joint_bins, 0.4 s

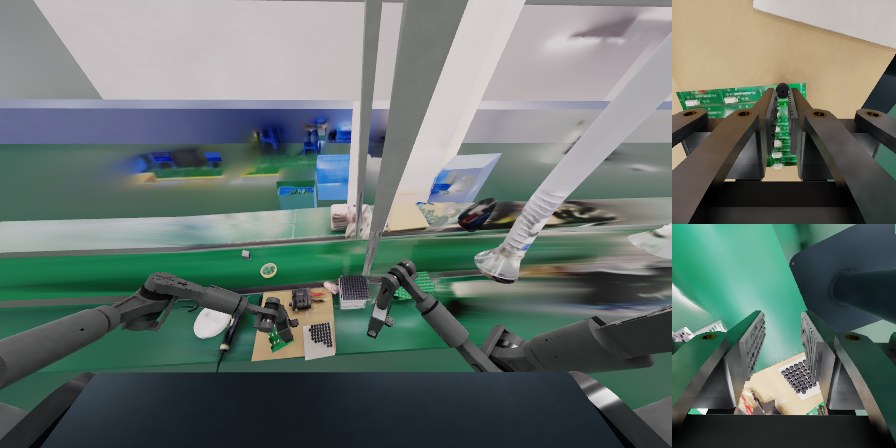R joints -82 106 67 -104 4 106 153, 312 -145 190, 0 0 -100, -92 39 0, 29. L joints 43 88 6 -70 -50 52 -25, 331 200 27, -1 0 -100, -92 -40 1, 9. Torso joints 334. Base. Camera 57 0 956, 73 -1 -68, 0 -100 1

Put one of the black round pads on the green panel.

128 128 128 128 128 128 128 96 128 128 128 128 128 128 128 112 128 128 128 128
